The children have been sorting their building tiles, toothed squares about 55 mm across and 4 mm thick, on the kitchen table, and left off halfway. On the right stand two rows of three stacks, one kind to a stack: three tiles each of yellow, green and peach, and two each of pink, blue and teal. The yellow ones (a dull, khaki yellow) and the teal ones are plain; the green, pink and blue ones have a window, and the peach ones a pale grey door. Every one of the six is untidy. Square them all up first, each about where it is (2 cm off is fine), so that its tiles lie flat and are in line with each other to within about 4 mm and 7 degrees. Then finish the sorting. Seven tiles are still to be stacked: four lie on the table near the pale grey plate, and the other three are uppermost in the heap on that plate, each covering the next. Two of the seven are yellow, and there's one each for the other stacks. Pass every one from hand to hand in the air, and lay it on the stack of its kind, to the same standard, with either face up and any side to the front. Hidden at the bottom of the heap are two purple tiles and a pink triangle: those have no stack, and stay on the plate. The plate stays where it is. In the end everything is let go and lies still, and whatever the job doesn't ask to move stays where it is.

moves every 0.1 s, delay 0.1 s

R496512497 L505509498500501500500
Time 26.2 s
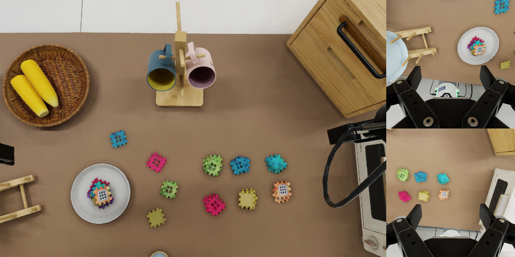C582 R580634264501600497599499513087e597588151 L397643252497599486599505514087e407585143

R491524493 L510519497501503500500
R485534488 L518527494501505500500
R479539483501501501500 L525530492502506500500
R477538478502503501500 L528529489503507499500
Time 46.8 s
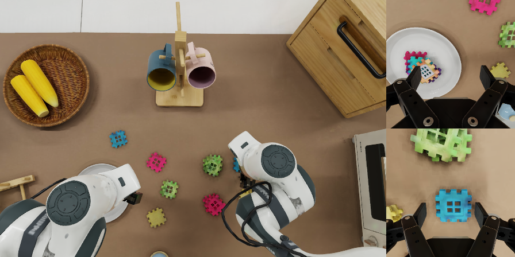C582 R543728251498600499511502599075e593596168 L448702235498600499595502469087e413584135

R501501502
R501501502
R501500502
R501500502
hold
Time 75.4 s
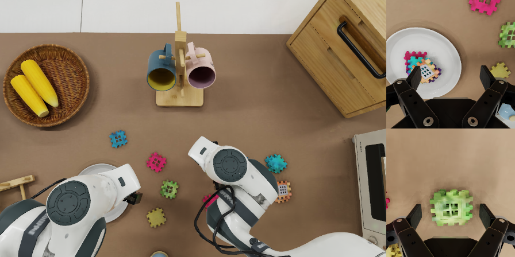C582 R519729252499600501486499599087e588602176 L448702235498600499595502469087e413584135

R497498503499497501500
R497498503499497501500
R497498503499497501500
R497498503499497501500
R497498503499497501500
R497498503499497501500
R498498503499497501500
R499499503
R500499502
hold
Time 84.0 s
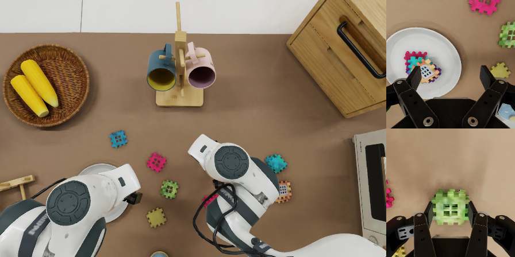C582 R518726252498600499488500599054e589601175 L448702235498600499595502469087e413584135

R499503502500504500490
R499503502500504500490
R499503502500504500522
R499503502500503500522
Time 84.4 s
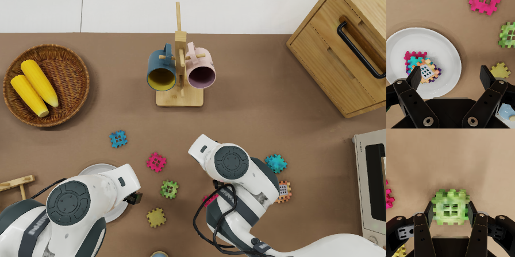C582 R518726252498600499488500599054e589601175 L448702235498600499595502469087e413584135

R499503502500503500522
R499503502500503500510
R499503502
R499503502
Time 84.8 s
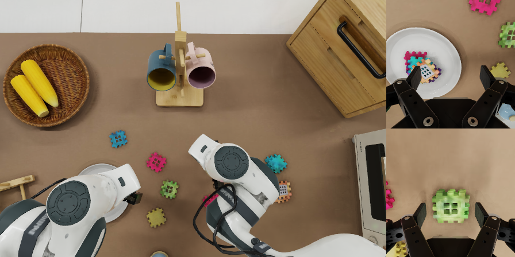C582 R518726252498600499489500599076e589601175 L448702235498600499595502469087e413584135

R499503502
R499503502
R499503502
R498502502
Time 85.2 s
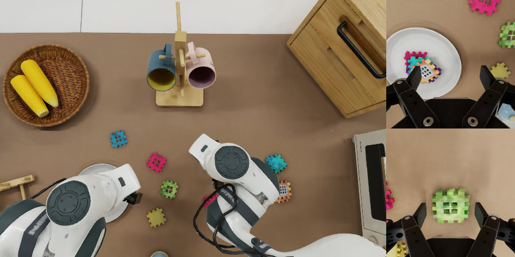C582 R518726252498600499491500600075e589601175 L448702235498600499595502469087e413584135

R498502502
R497503502
R497504502
R497506502
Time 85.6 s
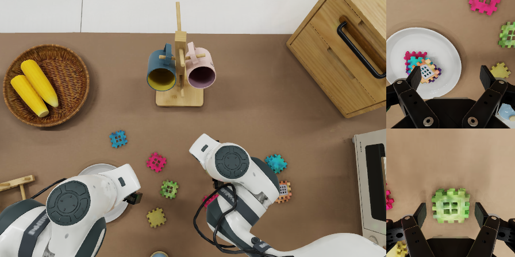C582 R519726252498600499492501600075e589601176 L448702235498600499595502469087e413584135

R497507502
R497505503
R497504504
R497502505
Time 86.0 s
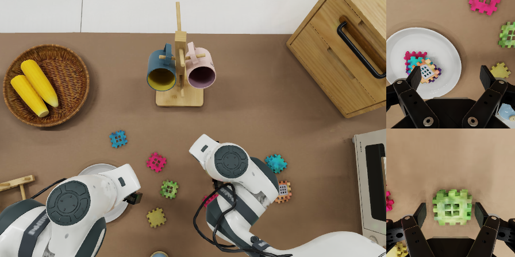C582 R519728251498600498492502600075e589602176 L448702235498600499595502469087e413584135

R497501505
R497501505
R496501505
R496501505
R497501505
R497501505
R497501505
R497501505
R496501505
R497501504
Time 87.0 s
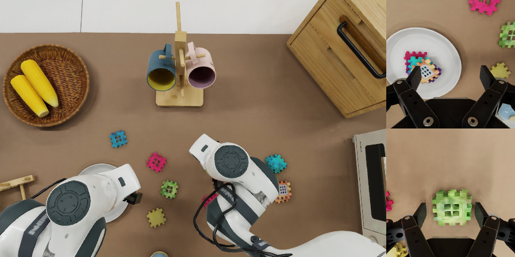C582 R519728251498600498492501600075e589602176 L448702235498600499595502469087e413584135

R498501503
R498501503
R499500503
R499500503
R499500503
R499500503
R499500503
R499500503
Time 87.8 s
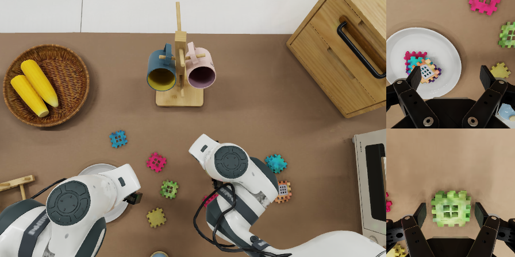C582 R518728252498600499492501600075e589602176 L448702235498600499595502469087e413584135

R499501502
R499501502
hold
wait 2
R499500501501500500467
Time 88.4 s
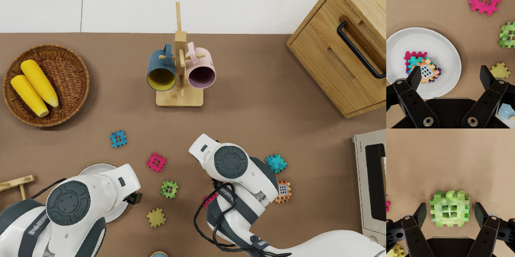C582 R518728252498600499491500600075e589602177 L448702235498600499595502469087e413584135

R499500501500500500467
R499500500500500500469
R500500500500500500485
R500500499500500500487
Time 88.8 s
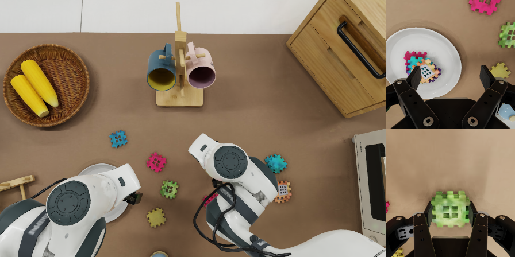C582 R518728252498600500491500600055e589602177 L448702235498600499595502469087e413584135

R500500500500500500487
R500500500500500500487
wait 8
R500500500500500500521
R500500500500500500521
R500500500500500500521
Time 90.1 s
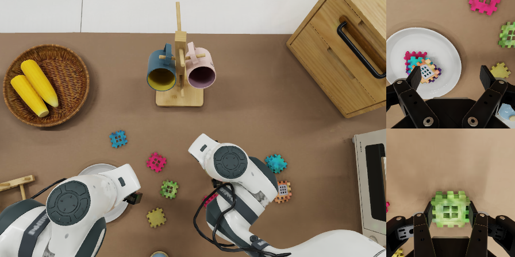C582 R518728252498600500491500600060e589602177 L448702235498600499595502469087e413584135

R500500500500500500510
hold
hold
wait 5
R500493495500500500512
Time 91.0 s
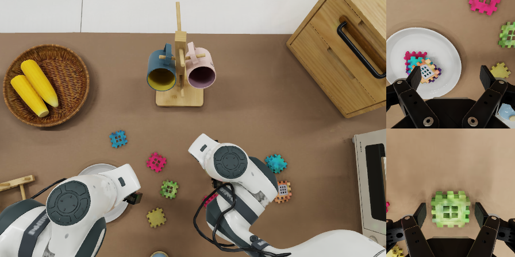C582 R518728252498600500491500600075e589602177 L448702235498600499595502469087e413584135

R501485490500500500512
R502480476500493500511
R503477461500486500500
R506480461499487500500
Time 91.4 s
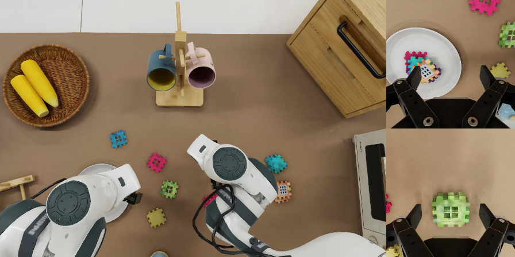C582 R517726251497600501489499599087e588601175 L448702235498600499595502469087e413584135

R511484455500484499500
R514488451500481499500
R514492459500484500500
R515496457500483500500
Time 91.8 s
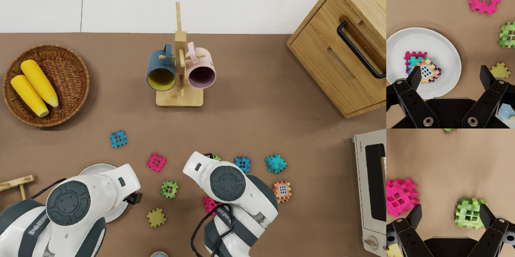C582 R515723241497600500474499597087e589596168 L448702235498600499595502469087e413584135

R515498458500482500500
R514499461500483500500
R514501465501483500500
R514502469501484500500
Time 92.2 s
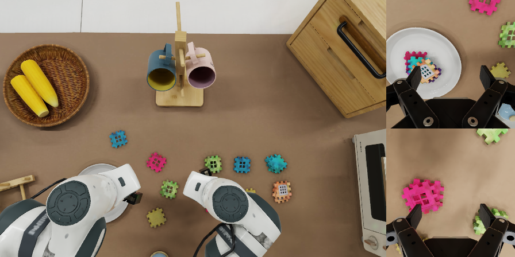C582 R516723230497600499460500591087e589593161 L448702235498600499595502469087e413584135

R513503473501485500500
R513502478501488500500
R512503482501488500500
R511503485501487500500
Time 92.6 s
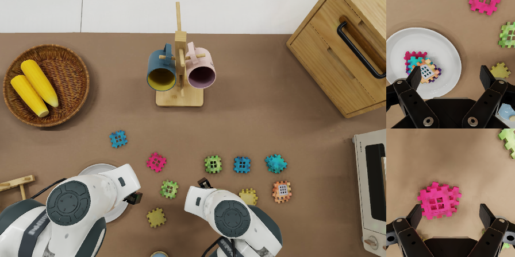C582 R517724224497600499448499585087e588591157 L448702235498600499595502469087e413584135

R510504487501487500500
R509505487500487500500
R509505489500490500500
R509506491500493500500
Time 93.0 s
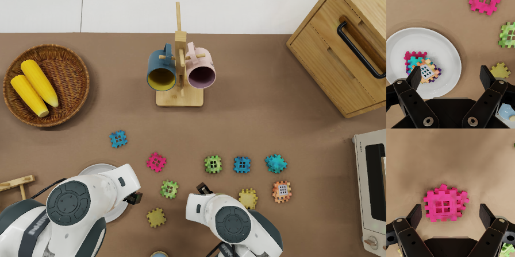C582 R518726222497600500439498579087e588591156 L448702235498600499595502469087e413584135

R508504493500496500500
R508502495500497500500
R507501496500497499500
R507501496501497500500
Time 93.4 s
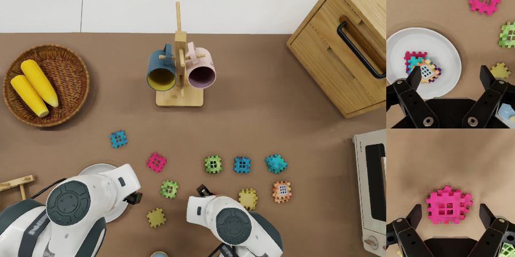C582 R518727221497600499437498578087e588591156 L448702235498600499595502469087e413584135

R507501496501497500500
R507501496500497499500
R508500496500497499500
R507500496500497499500
R507500496500497499500
R507500496500497499500
R507500496500497499500
R507500496500497499500
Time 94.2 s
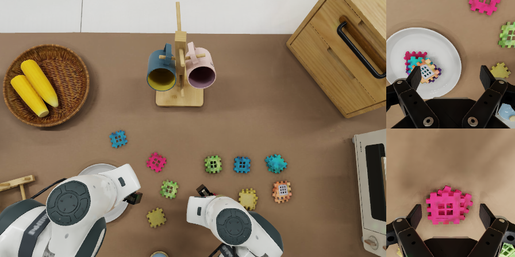C582 R518727221497600500437498578087e588591156 L448702235498600499595502469087e413584135

R507500497
R507499498
R505499498
R503498499
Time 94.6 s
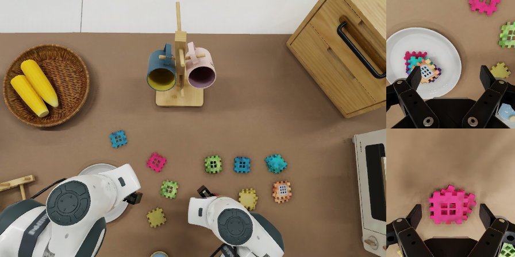C582 R519728220497600499436499576087e588591155 L448702235498600499595502469087e413584135

R502498499
R502498499
R502498499
R502498499
R503498499
R503498499
R502498499
R502498500
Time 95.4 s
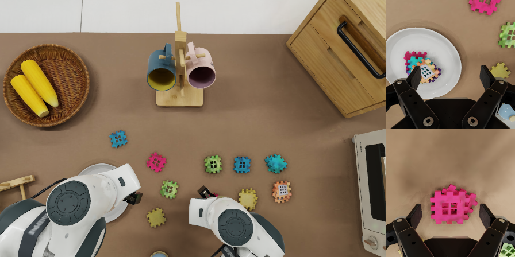C582 R519728220497600499435499576087e588591155 L448702235498600499595502469087e413584135

R501498500
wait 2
R501499499500500500460
R501499499500500500460
R501499499500500500460
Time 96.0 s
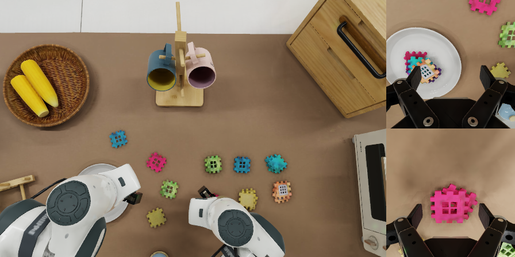C582 R519727220497600500435499576077e588591155 L448702235498600499595502469087e413584135

R501499499500500500474
R501500499500500500485
R501500499500500500485
R500500499500500500485
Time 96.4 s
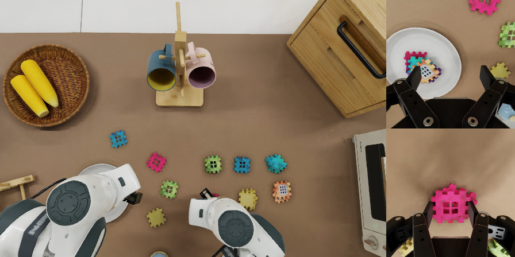C582 R520727220498600500435498576056e588590154 L448702235498600499595502469087e413584135

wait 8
R500496500
R500492500
R499492501500508500490
R498493502499516500490
R498496502499523499490
R497498502498526499490
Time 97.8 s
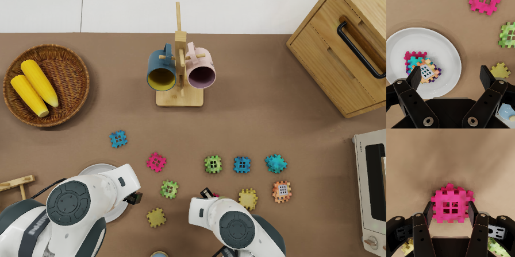C582 R519726220497600501441497580056e588590153 L448702235498600499595502469087e413584135

R495499503498528499490
R494500504498529499490
R494502504499521499490
R495504504499513499490
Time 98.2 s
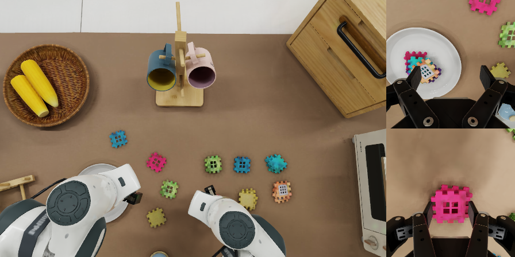C582 R519725220496600501463498593056e588590153 L448702235498600499595502469087e413584135

R496504504499507499490
R496504504499504499490
R496504504499503499490
R496503504499503499490
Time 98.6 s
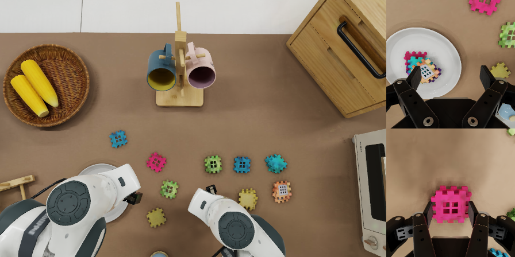C582 R519726220497600501468498595056e588590153 L448702235498600499595502469087e413584135

R496503503499503499519
R496503503499503499519
R496503503499502499519
R496503504499502499509
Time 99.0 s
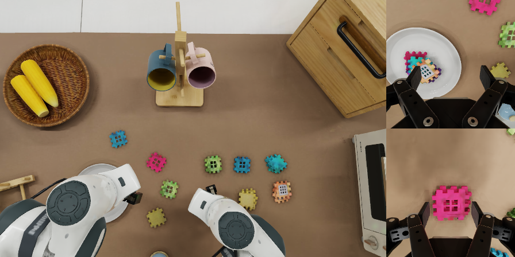C582 R519726220497600501469498595071e588590153 L448702235498600499595502469087e413584135

R496503504
R496503504
R496503504
R496503504
R496503503
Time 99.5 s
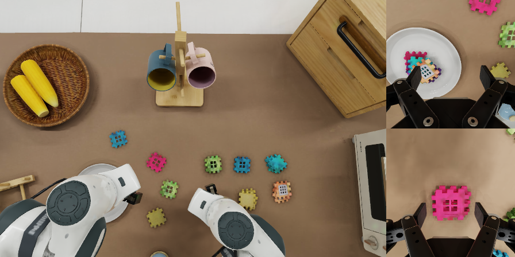C582 R519726221497600501469498595075e588590153 L448702235498600499595502469087e413584135

R496503502
R498502501
R499502500
R500503500
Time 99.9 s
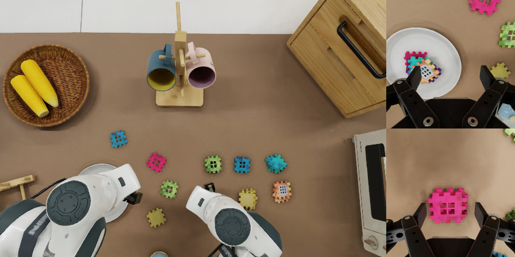C582 R518727221497600500470499595075e588591156 L448702235498600499595502469087e413584135

R500504499
R500504499
R500503500
hold
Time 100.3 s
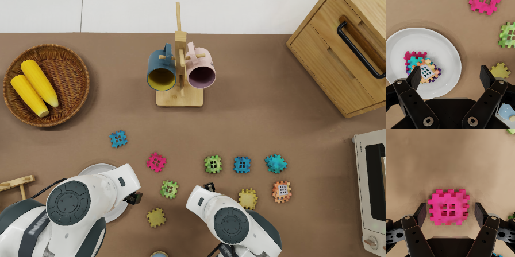C582 R518728221498600500470500596075e588591157 L448702235498600499595502469087e413584135

hold
hold
R499499500501500501467
R499499500501500501467
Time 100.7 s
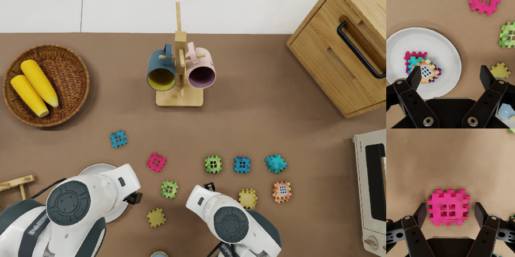C582 R518728221498600499470500596074e588592157 L448702235498600499595502469087e413584135

R499499500501500501469
R500499500501500500485
R500500499500500500485
R500500499500500500485
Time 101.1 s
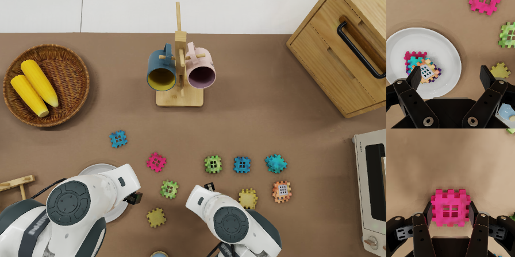C582 R518728221498600500470500596057e588592157 L448702235498600499595502469087e413584135

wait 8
R500500500500500500519
R500500500500500500519
R500500500500500500519
R500500500500500500509
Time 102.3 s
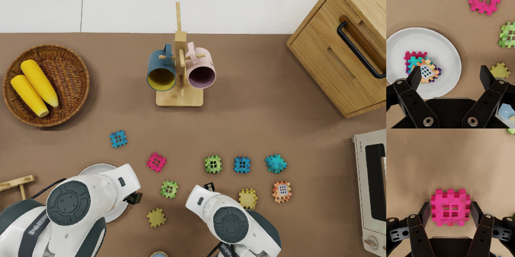C582 R518728221498600500470500596071e588592157 L448702235498600499595502469087e413584135

hold
hold
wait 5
R500496500500500500512
R500493500500500500512
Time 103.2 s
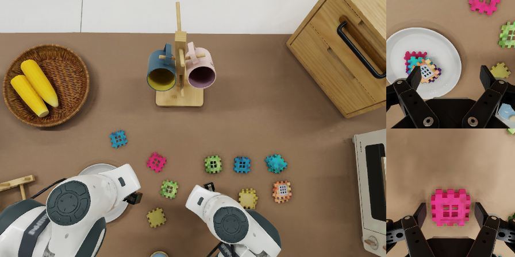C582 R518728221498600500470500596076e588592157 L448702235498600499595502469087e413584135

R500493500500523500511
R500493500500545500500
R501493499499562500500
R501493499499570500500
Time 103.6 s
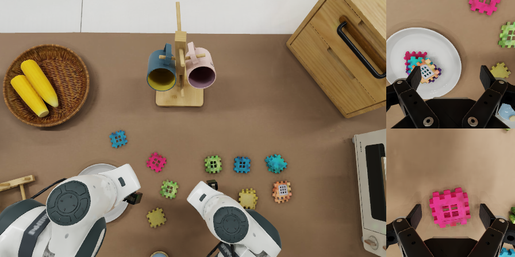C582 R517728221498600500496500600087e587591157 L448702235498600499595502469087e413584135

R502493499499573500500
R502494499499574499500
R503494499499575499500
R503494498498575499500
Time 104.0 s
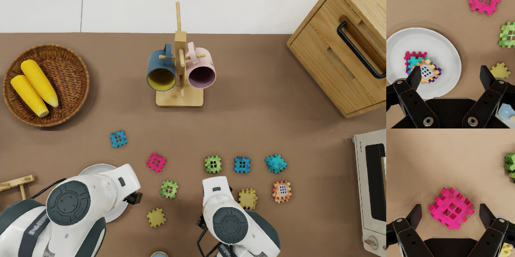C582 R517728222497600500565502576087e586591156 L448702235498600499595502469087e413584135

R504496498498553500500
R504498497499531499500
R504499497499514499500
R504500497499507499500
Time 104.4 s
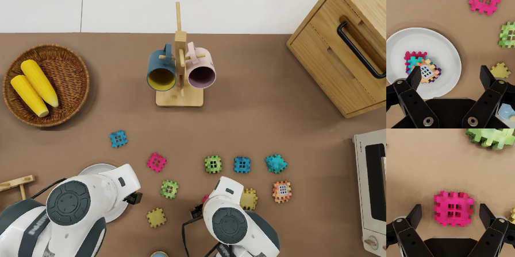C582 R516728222497600500594502534087e585591155 L448702235498600499595502469087e413584135

R504500497499503499500
R504500497
R504500497
R504500497
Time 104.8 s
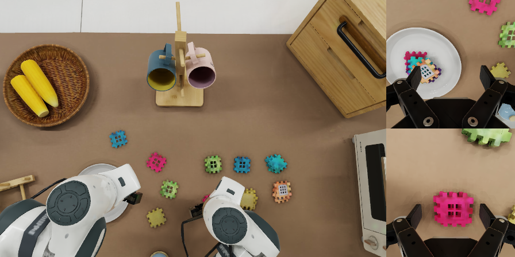C582 R517728222497600500595502530087e585591155 L448702235498600499595502469087e413584135

R504500497
R504500497
R503500497
R502499498
R501499498
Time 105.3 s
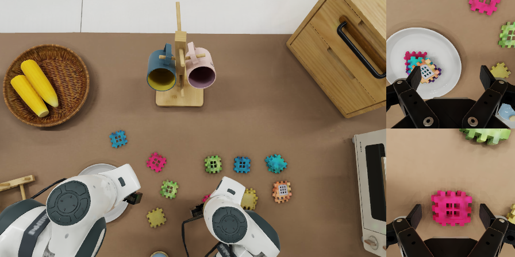C582 R517728221498600500595502530087e585591155 L448702235498600499595502469087e413584135

R501498499
R501498499
R501498500
R501498500
R501498500
R501498500
R501498500
R501498500
R501498500
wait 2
R500500499501500500460
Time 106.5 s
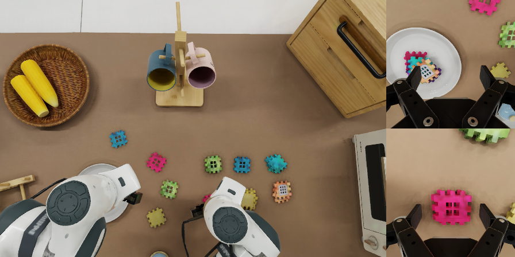C582 R517728221498600500596502529087e585591155 L448702235498600499595502469087e413584135

R500500499500500500460
R500500500500500500460
R500500500500500500474
R500501500500500500489
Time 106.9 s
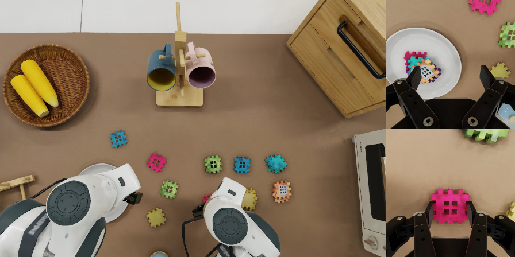C582 R518728221498600500596502529053e585591155 L448702235498600499595502469087e413584135

R499501500500500500489
R499501500500500501489
hold
hold
hold
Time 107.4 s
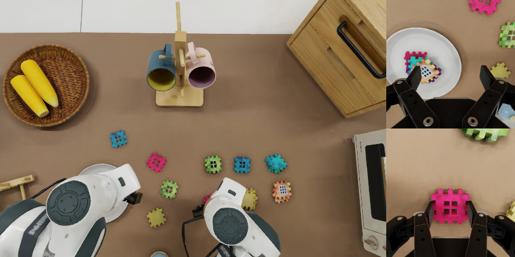C582 R518728221498600500596502529053e585591154 L448702235498600499595502469087e413584135

hold
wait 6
R500501501500499500523
R500501501500500500523
R500501501500500500523
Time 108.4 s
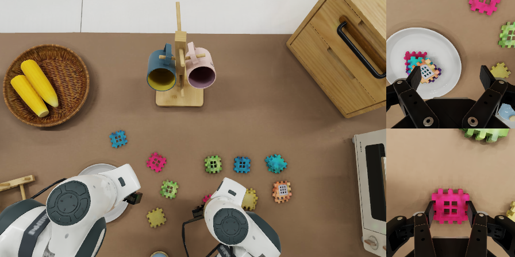C582 R518728221498600500596502529059e585591154 L448702235498600499595502469087e413584135

R500500501500500500511
hold
hold
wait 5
R509492503500500500512
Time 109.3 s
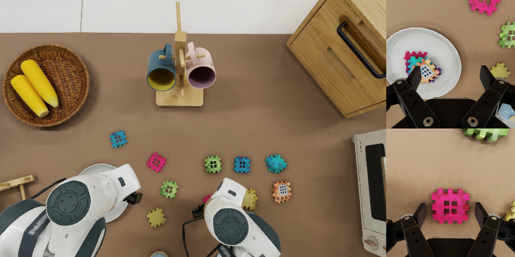C582 R518728221498600500596502529076e586591154 L448702235498600499595502469087e413584135

R518483505500500500512
R532479507500501500511
R543479506500502499500
R550481504500503498500
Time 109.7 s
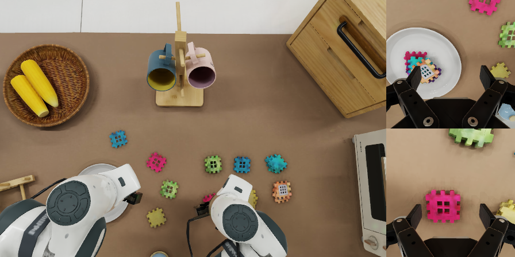C582 R521725223496600500596504528087e587590151 L448702235498600499595502469087e413584135

R553484502500504497500
R553487501500504497500
R552489500499504497500
R552491500499504498500
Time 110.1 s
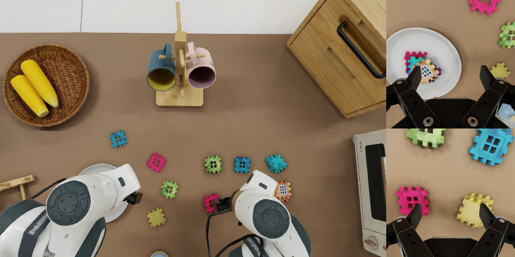C582 R536721227496600501597503524087e589587143 L448702235498600499595502469087e413584135

R552493501499504498500
R551495501499504498500
R550498501498504499500
R549500501498504499500
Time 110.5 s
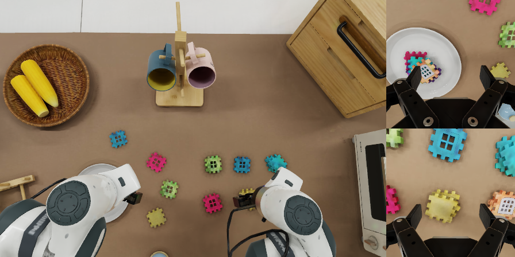C582 R551719229497600502598503520087e591586138 L448702235498600499595502469087e413584135

R548501501498504499500
R534501499498503499500
R529504499498503499500
R524506499499503499500
